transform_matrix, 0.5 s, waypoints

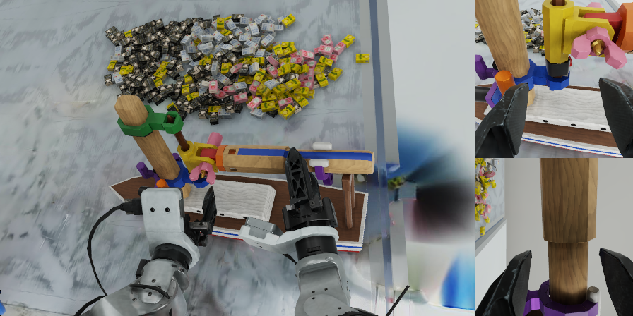R 350 -115 174, 96 23 14, -17 10 98, 52. L 320 43 139, 97 4 -26, 4 -100 -1, 53. Camera 0 -198 717, 53 25 -81, 14 -97 -21
right matrix: -0.213 -0.166 0.963 0.350 0.968 0.095 0.231 -0.115 -0.130 0.981 0.141 0.174; gripper: 0.052
left matrix: 0.259 0.037 0.965 0.320 0.002 -0.999 0.038 0.043 0.966 -0.008 -0.259 0.139; gripper: 0.053

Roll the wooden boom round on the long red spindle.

right matrix: -0.212 -0.164 0.963 0.353 0.968 0.097 0.230 -0.115 -0.131 0.982 0.138 0.173; gripper: 0.048
left matrix: 0.260 0.038 0.965 0.320 0.002 -0.999 0.039 0.043 0.966 -0.008 -0.259 0.139
